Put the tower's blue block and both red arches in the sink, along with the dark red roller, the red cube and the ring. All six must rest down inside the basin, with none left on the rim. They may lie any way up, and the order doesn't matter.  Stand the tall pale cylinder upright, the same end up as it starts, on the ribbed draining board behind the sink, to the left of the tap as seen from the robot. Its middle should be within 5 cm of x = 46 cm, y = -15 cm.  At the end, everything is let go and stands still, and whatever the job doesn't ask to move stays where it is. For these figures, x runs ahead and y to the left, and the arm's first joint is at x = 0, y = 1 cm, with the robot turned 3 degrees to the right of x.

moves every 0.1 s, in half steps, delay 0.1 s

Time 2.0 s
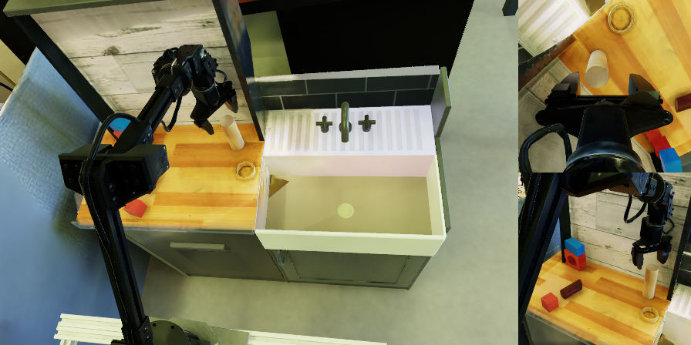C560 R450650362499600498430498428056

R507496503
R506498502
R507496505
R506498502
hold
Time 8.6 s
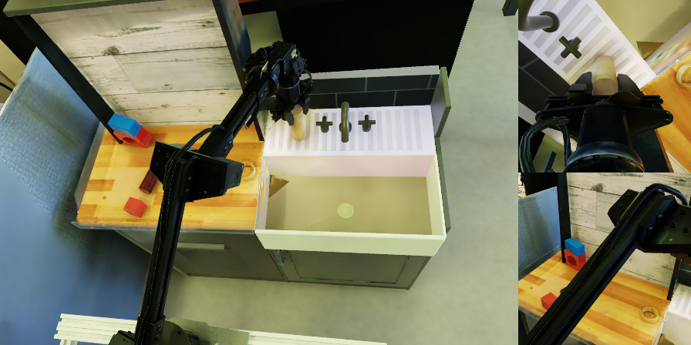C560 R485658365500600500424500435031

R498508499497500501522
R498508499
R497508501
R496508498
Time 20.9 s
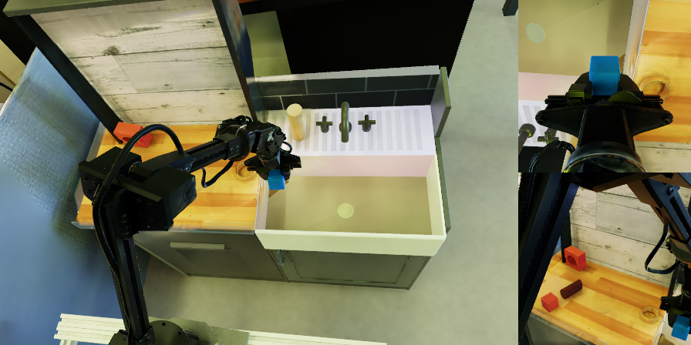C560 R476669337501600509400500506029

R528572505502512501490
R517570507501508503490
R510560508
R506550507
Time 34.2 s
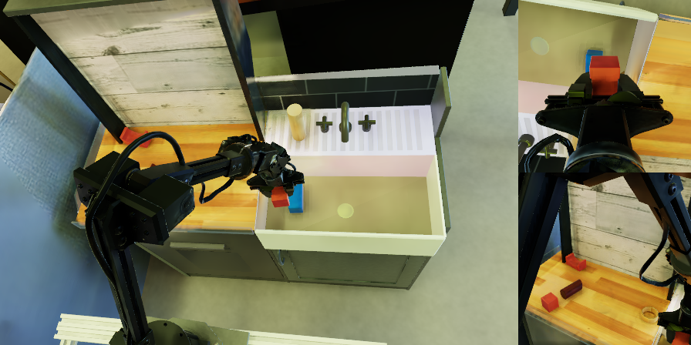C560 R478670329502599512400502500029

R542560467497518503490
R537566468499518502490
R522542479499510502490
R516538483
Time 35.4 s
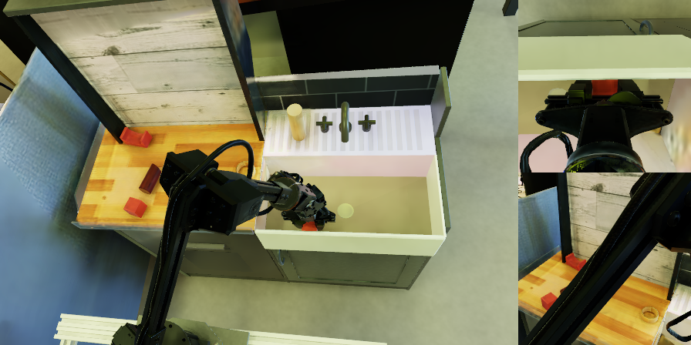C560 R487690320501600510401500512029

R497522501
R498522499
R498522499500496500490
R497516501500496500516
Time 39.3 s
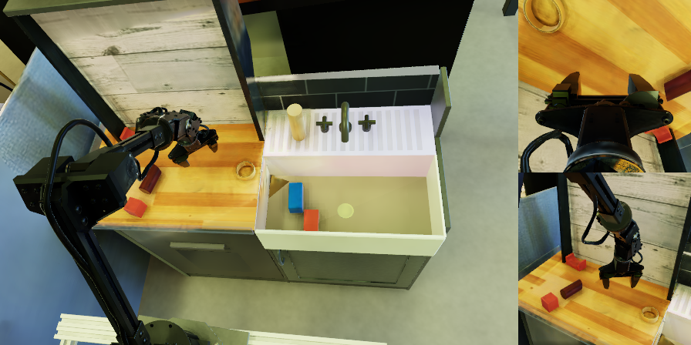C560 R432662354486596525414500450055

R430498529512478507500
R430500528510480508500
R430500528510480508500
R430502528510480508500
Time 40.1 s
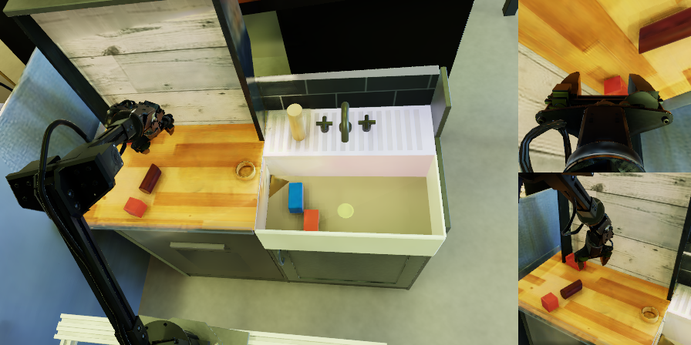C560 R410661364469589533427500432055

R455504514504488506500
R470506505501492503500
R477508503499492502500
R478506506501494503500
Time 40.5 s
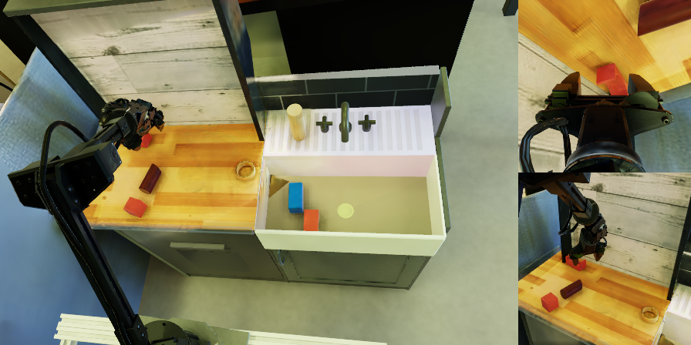C560 R404662367466587534430501428055

R480506507501494503500
R481508505501494503500
R481508503
R484508502500496500500
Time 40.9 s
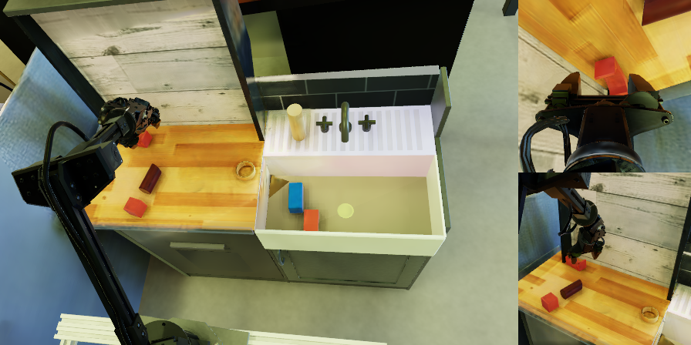C560 R402663369463586535432501427055

R481504505502494501500
R483502504
R488504497
R494502498
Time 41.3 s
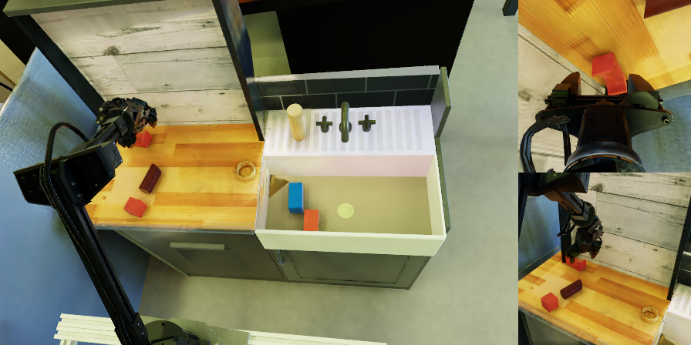C560 R399664370462586535434502425055

R494500498
R495502496
R495500496
R497502497
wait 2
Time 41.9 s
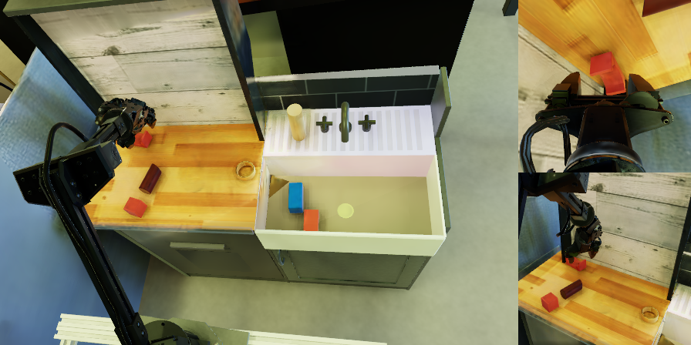C560 R399664370462586535434502425055

hold
R489518506499498502500
R478538511499496502500
R478540511
R484534508
R490522509
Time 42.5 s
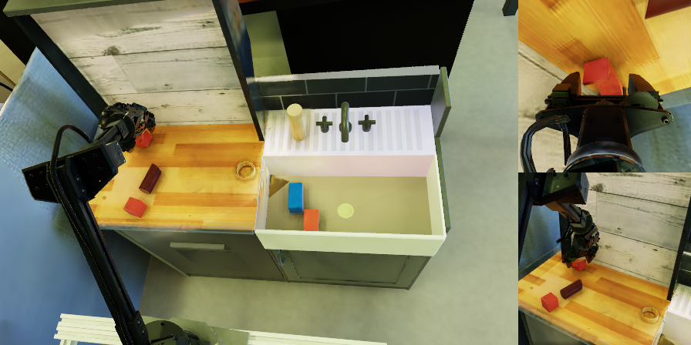C560 R395670371460586533436500423055

R492516508
R497508507502502501460
R498502506502502501460
R500500504502502501460
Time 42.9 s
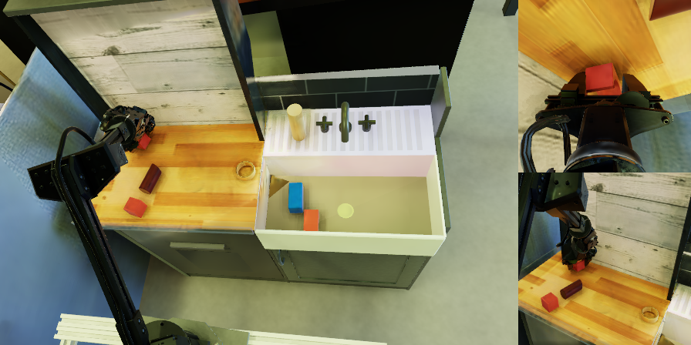C560 R394673372460586533436499423036

R501500503500502500471
R501498503500502500471
R501498503503500499471
R508486501
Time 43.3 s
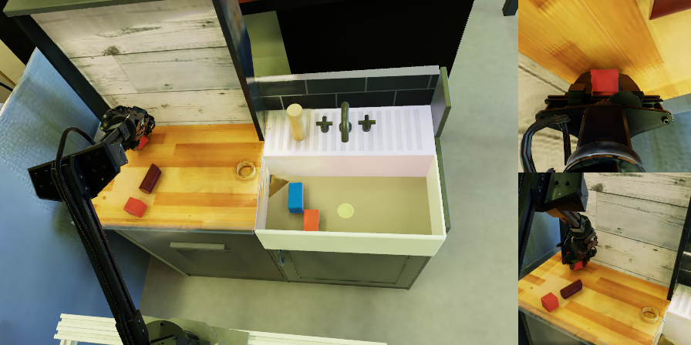C560 R394673372460586533436499423030

R516474498
R521462491
R520440493
R515458495
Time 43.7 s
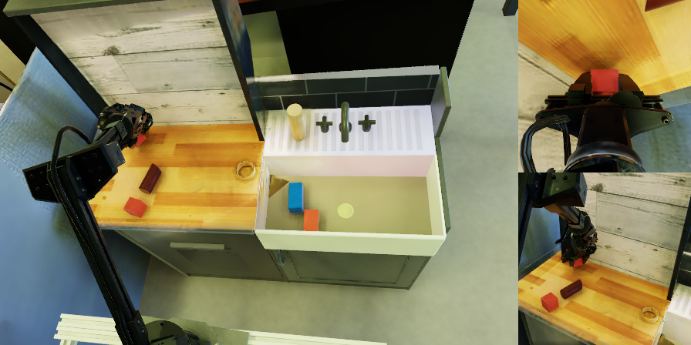C560 R394668372459585534436500423030

R513480499
R512498498
R510498497
R510498497
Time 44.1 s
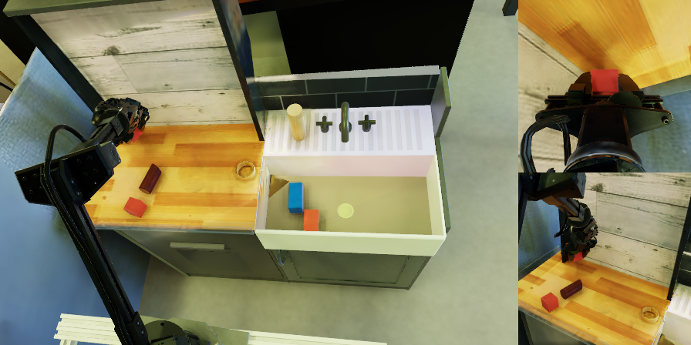C560 R394664372459584535437501422030

R510498497
R509498499
R506498500
hold
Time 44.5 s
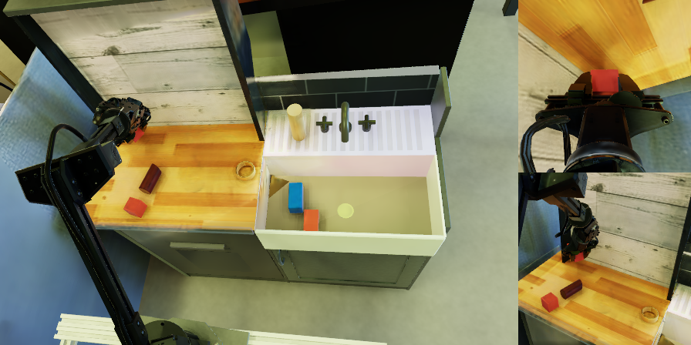C560 R396664372460585534436501423030

hold
hold
R527498492497504497490
R555494486496510494490
R570490481494514493490
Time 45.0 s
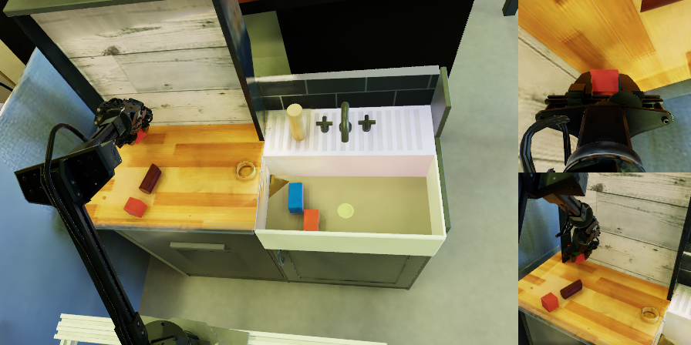C560 R400664369462587533435500424030

R573488480492514492490
R571490480490516492490
R569490479491516490490
R569490479491516490490
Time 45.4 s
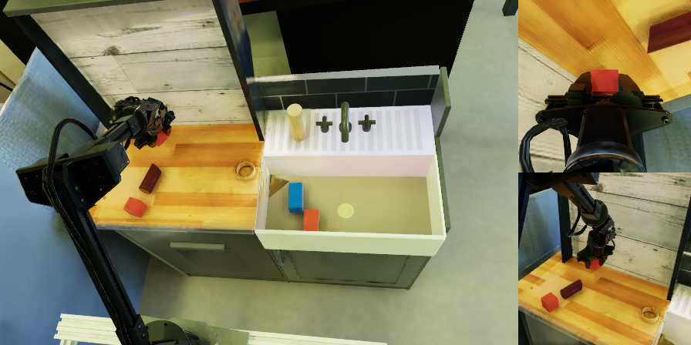C560 R412663365470590531428500431030

R571490480490518492490
R572490482489520491490
R572490482489522491490
R570490481489522491490
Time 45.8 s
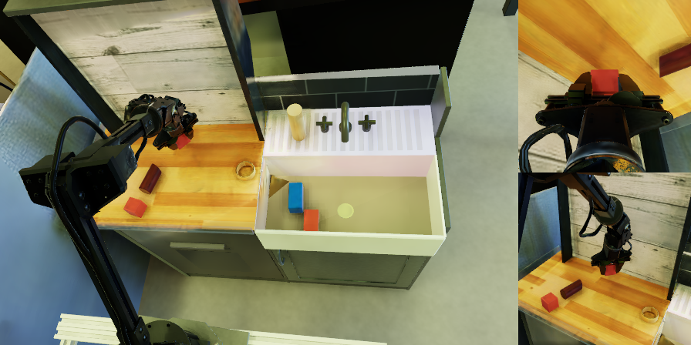C560 R428661361482595526419500442030

R572488482489520491490
R573488485490522492490
R573488487490522492490
R571492484490522494490
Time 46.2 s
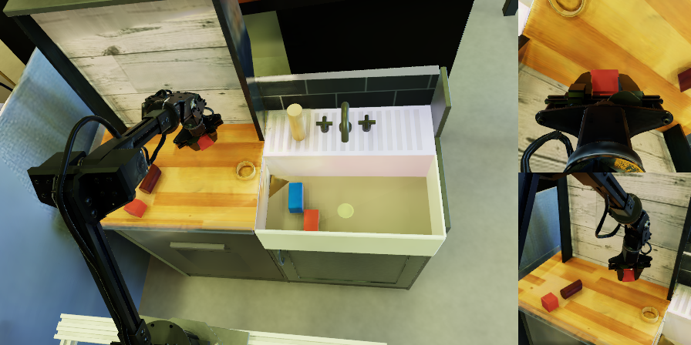C560 R442659356491598518411500454030

R570494481489522495490
R569498474491524496490
R567500474491524496490
R566504471494524498490
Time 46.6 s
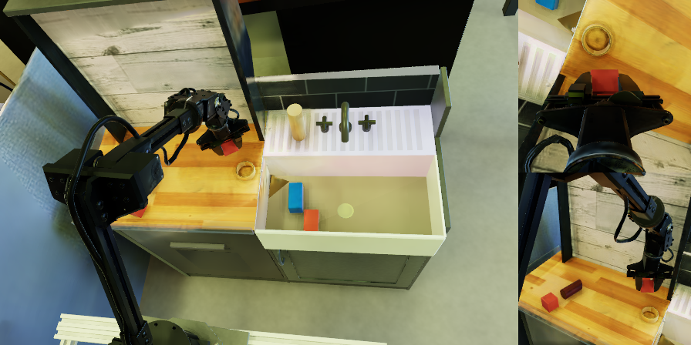C560 R455659351496599511405500469030

R566510471499524497490
R564516466500526500490
R560522464500524500490
R558528463499524502490
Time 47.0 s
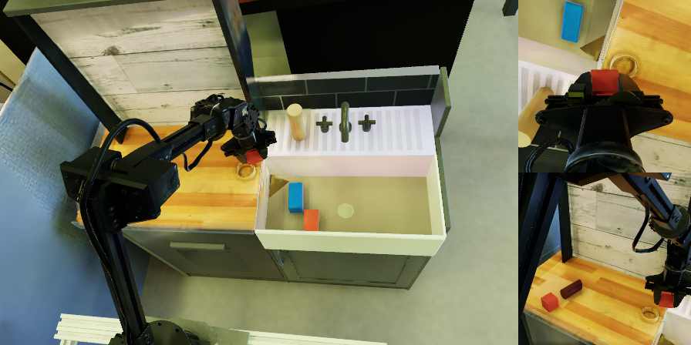C560 R465661346498600509402500482030

R556530463499524502490
R559534468502522501490
R560538475502520501490
R559548479500520500490
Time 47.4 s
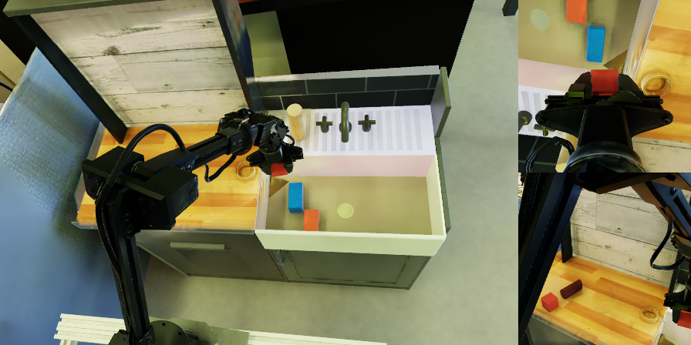C560 R478666339501599511400501498030

R556554484499522502490
R551556491499516502490
R553558498502514501490
R530538500502508501490
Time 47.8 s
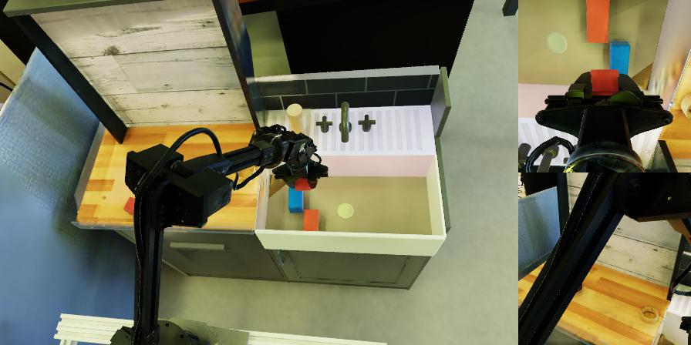C560 R487675336502600509400501508030

R523538503
R520542508
R519546506
R512532503
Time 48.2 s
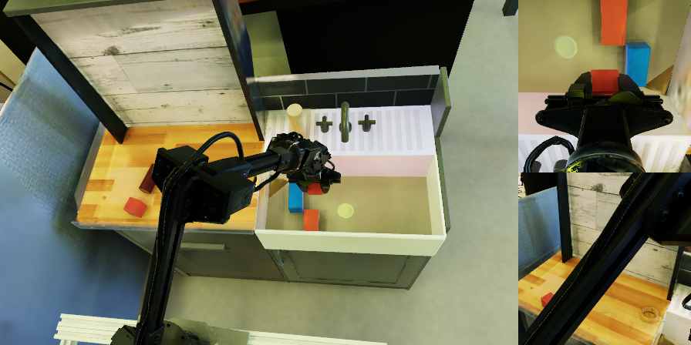C560 R492682336502600509401501511030

R507526505
R501526507
R500528504
R498524506
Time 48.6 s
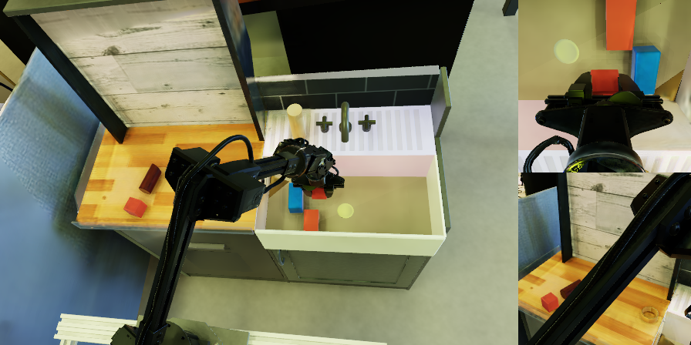C560 R493687336502600509401501511030

R500522506
R500520506
R500520506
R500520506
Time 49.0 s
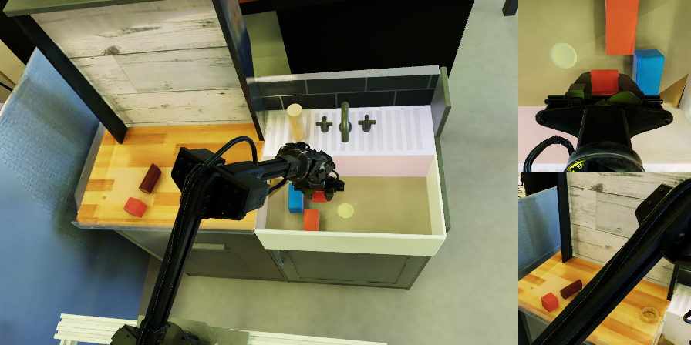C560 R493690336502600509401501512030

R499514508502498501516
R499508508502500501516
R500504506502500501513
R498506506
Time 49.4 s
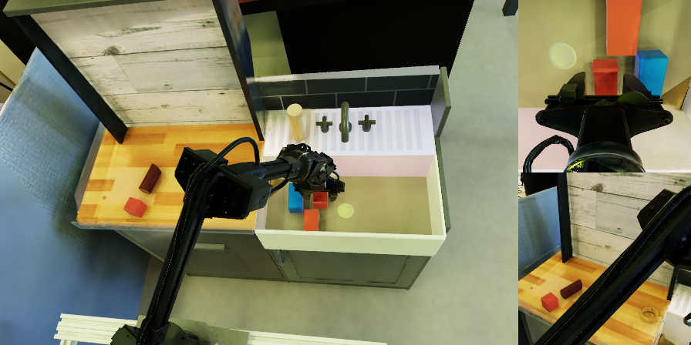C560 R493691336502600509401501511044

R498506506
R498506506
R497506501
hold
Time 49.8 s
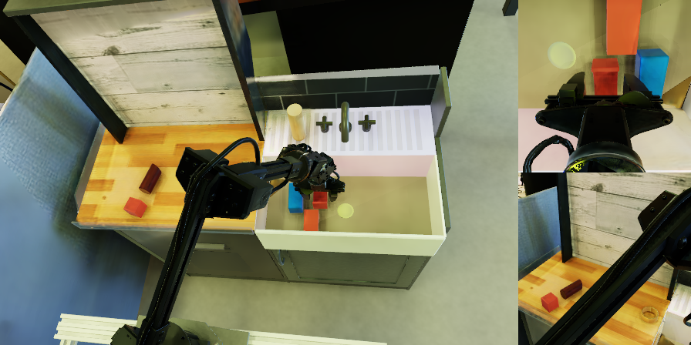C560 R493692336501600509401500512044

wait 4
R494476500
R488452502498498499500
R476440505
R466434508
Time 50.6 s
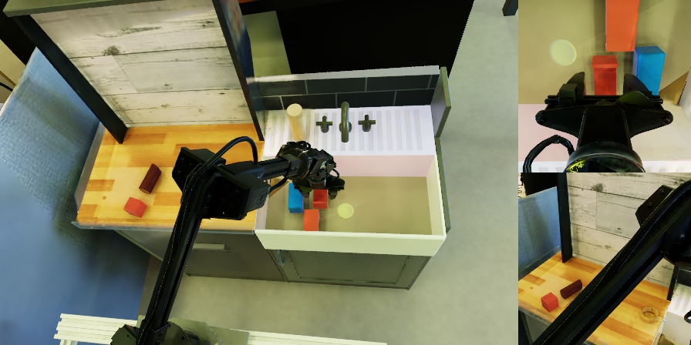C560 R493687337501599510401500512044

R452440511496498498500
R450444512494496498500
R448446511494496500508
R446446510494498500508
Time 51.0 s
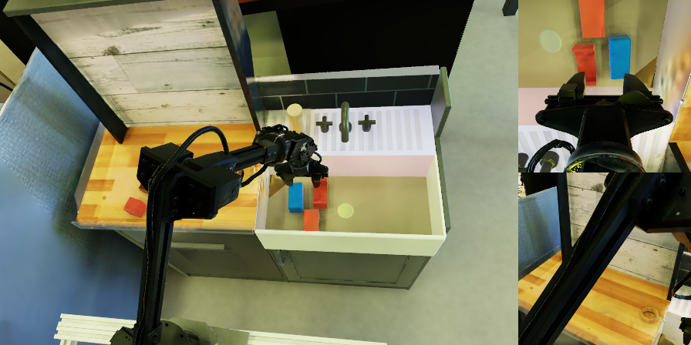C560 R483676339500600507401499513047

R446450510494498498508
R443454511494496498505
R439460512494496500500
R437466511494498500500
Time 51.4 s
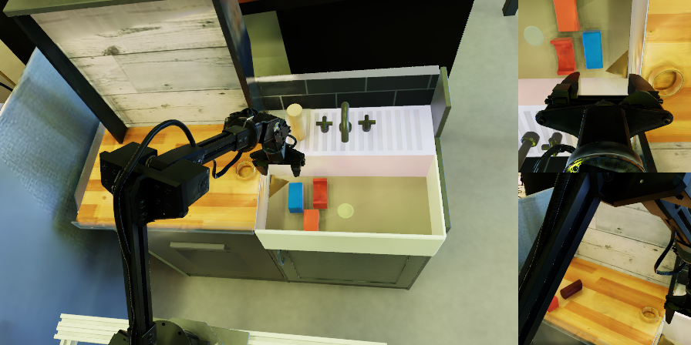C560 R473667342500600504401499513055

R458478507
R465484507
R465484507
R466482510
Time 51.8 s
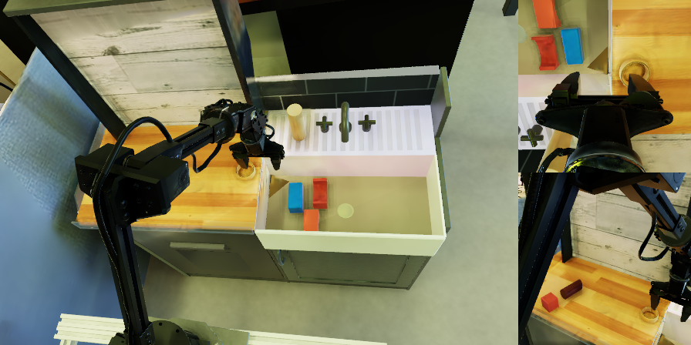C560 R466664344499600503401499513055

R472486506
R478496502497498497500
R483502499
R483502499
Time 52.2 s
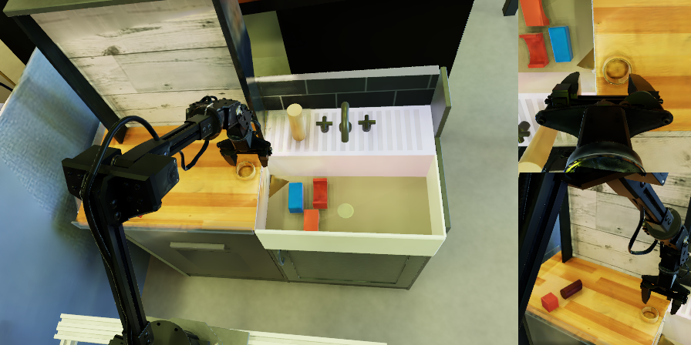C560 R461663345500600502401499512055

R486504498
R487506499
R486508497
R486506497496498498500
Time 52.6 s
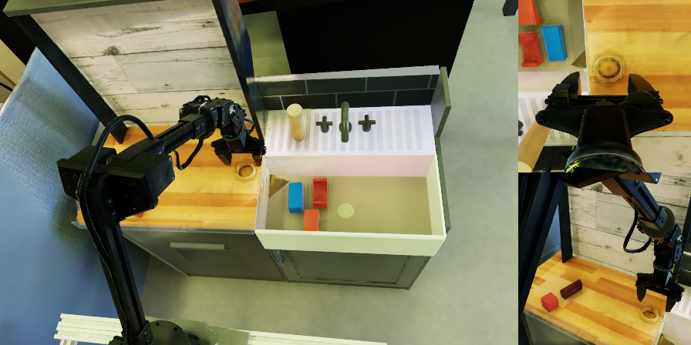C560 R458663346500600502401499512055

R492506494
R496504494
R498502495
R500502496
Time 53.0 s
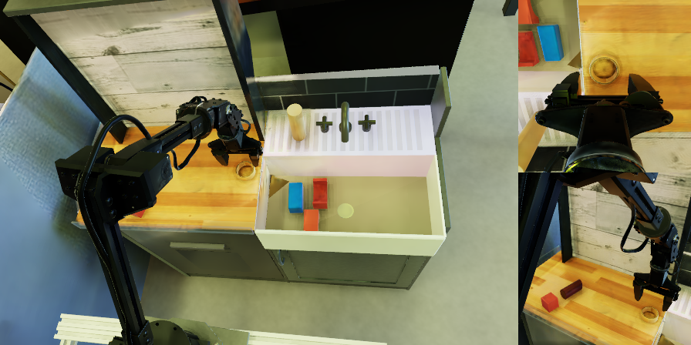C560 R457664346500600502401499511055

R500502496
R498502495
hold
hold
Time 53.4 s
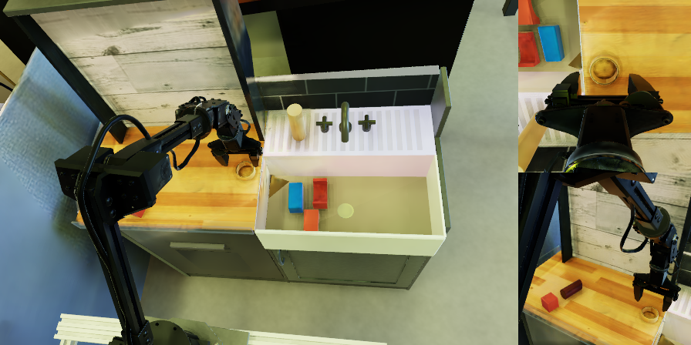C560 R457664346500600501401500511055

hold
hold
R501520498
R501540498
R499546497
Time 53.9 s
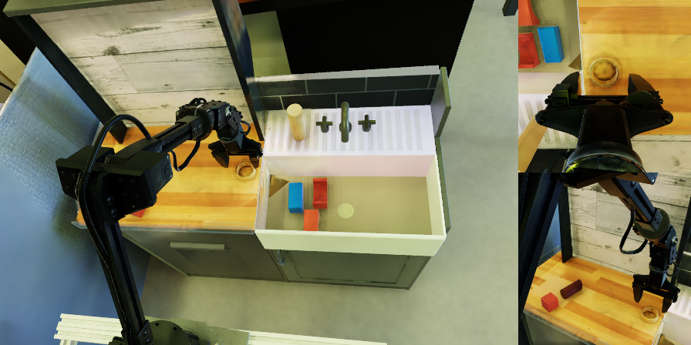C560 R457667346501600501401500511055

R498538499
R498526504502500501500
R499520508
R500510506502500501460
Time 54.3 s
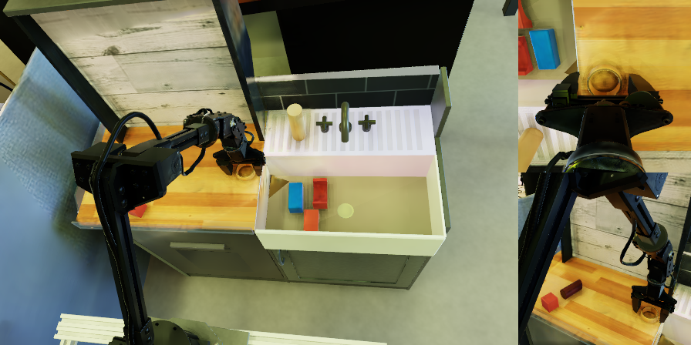C560 R457673345501600500401500511055

R498504504502500501460
R498500504502500501460
R500500504502500501461
R500500504502500501461
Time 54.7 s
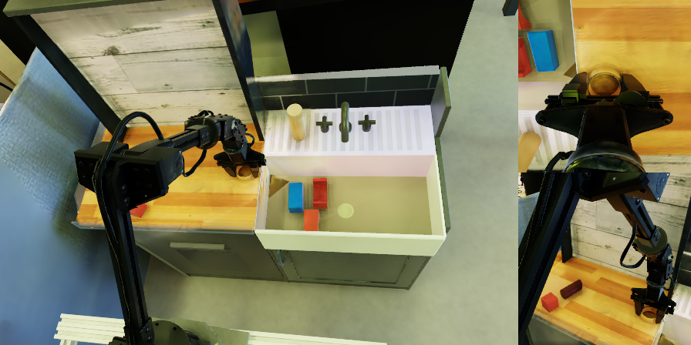C560 R457674345500600500401500511039

R500498506502500501461
R500484500
R500470496
R503454499
R507440505
R507458505
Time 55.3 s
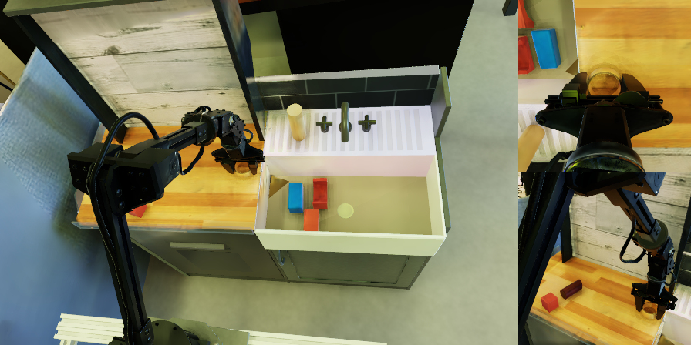C560 R456668345500600499401500511039

R505480504
R504492502
R504494500
R503494499
R502494501
R502494501
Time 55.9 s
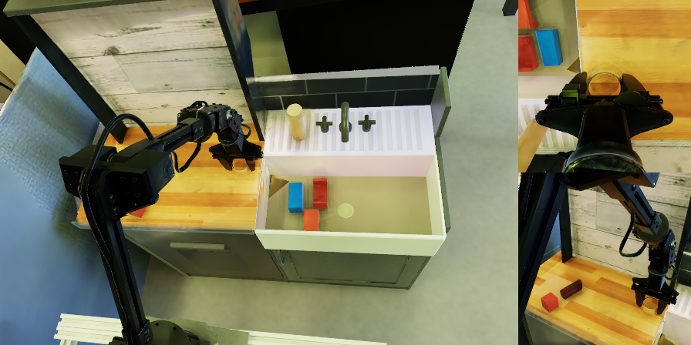C560 R456667345500600500401500511039

hold
hold
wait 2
R522506488
R546512473
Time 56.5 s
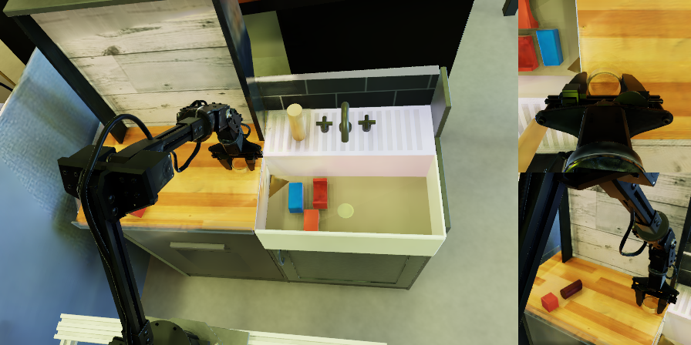C560 R457666345500600500400500509039

R559518466
R564522461498506499490
R564524461497506501490
R562524460
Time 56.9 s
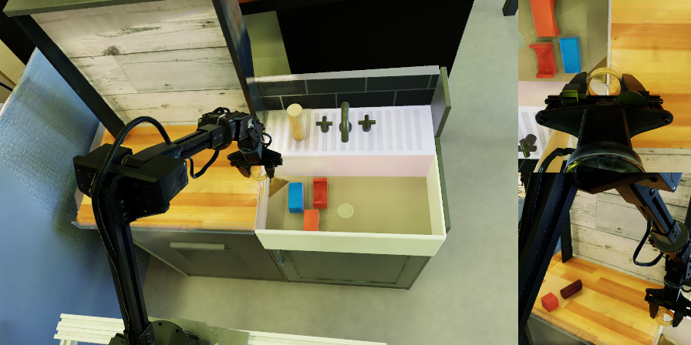C560 R468668340501600501400501509039

R563526463
R563532463
R560534464500504500490
R560534464
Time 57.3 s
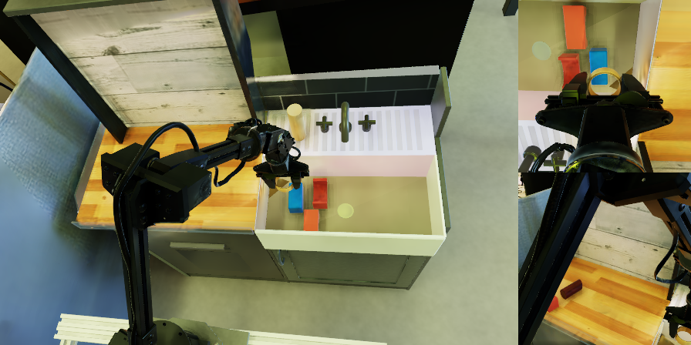C560 R480672334501600501400501509039

R558536463
R558538463
R556540463
R558540465500506500490
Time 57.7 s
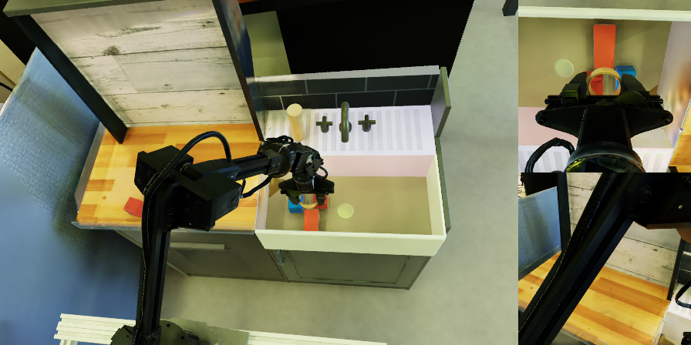C560 R490678327501600500400501509039

R558540465
R553542466
R533528477
R525532482
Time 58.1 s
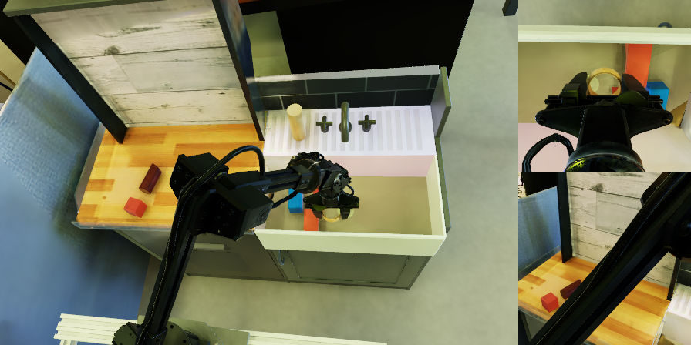C560 R499684322501600499401501510039

R523538486
R521542487
R512528487
R505524493
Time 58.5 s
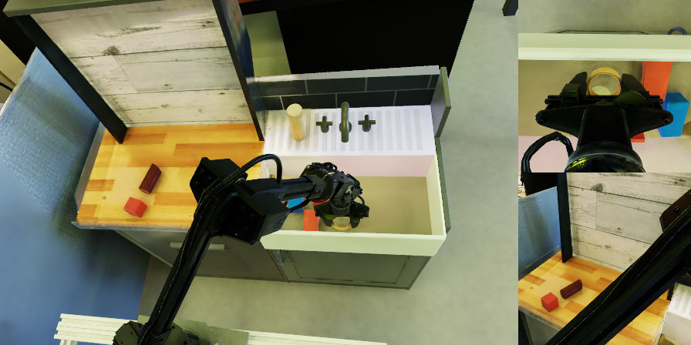C560 R503690319500600499401501510039

R503528499
R502528501
R499526497
R500522500
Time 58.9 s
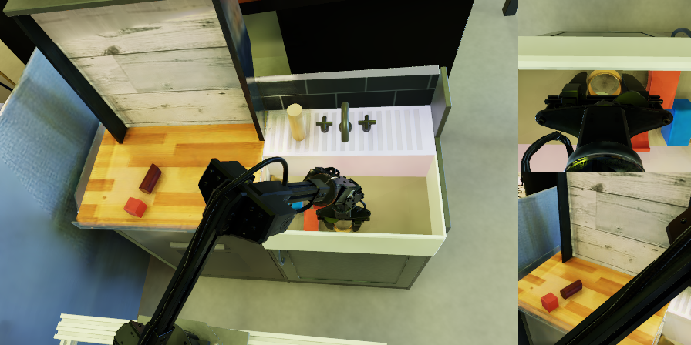C560 R503693319501600499401501510039

R500522500
R500522500
R500520500
R498514499500500500516
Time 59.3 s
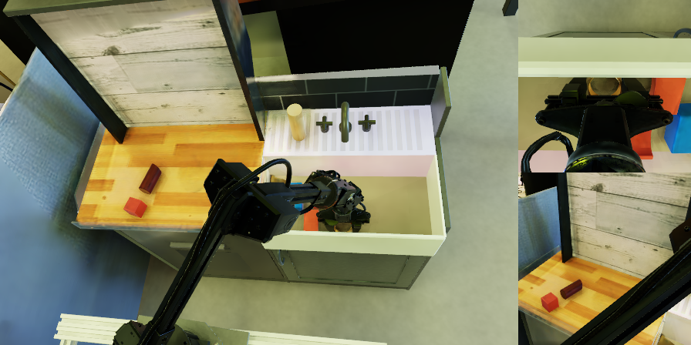C560 R503696319501600499401501511039

R500508500500500500516
R502506501502500501513
R500506500
R498508499
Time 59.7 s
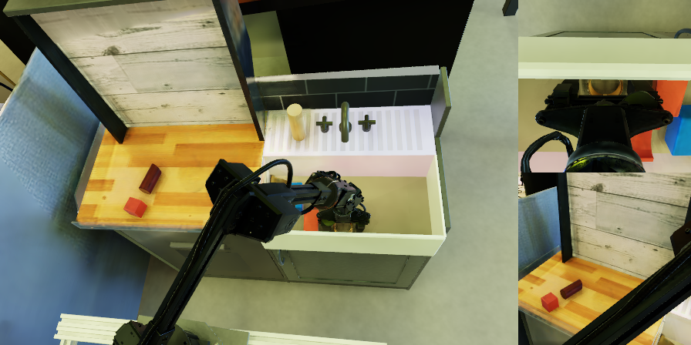C560 R503696320501600499400501510053

R499508497
R501506498
R500502500
hold
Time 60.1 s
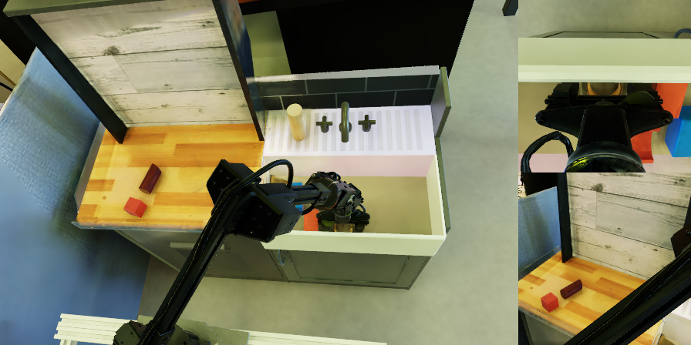C560 R503697320500600500401500510053

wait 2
R500474496
R500448494498502499500
R488434504
R475430514499498497500
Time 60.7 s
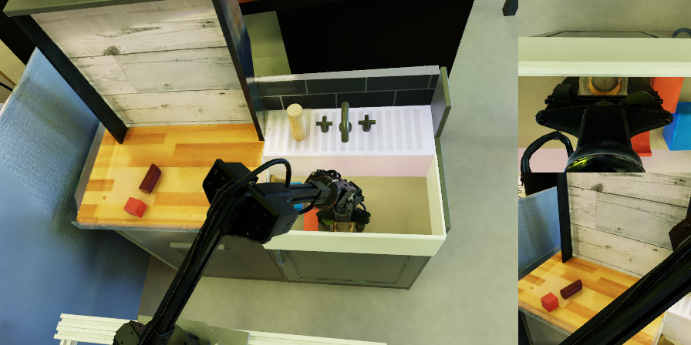C560 R503691320501600501401501512053

R456438517
R446444517500500500500
R440450521
R438454520498500499500
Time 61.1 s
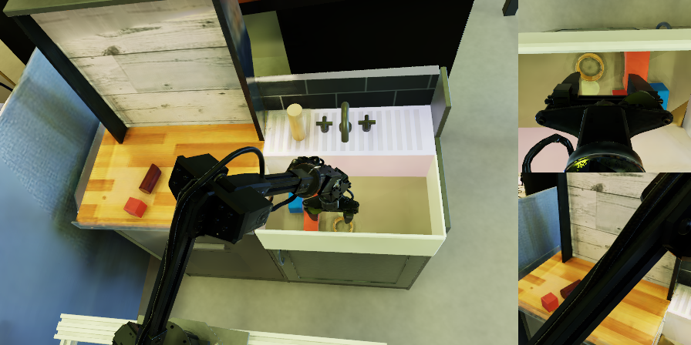C560 R495681322501600501401501514053

R436458519
R431460519500500500500
R430462517
R430464519498500499500
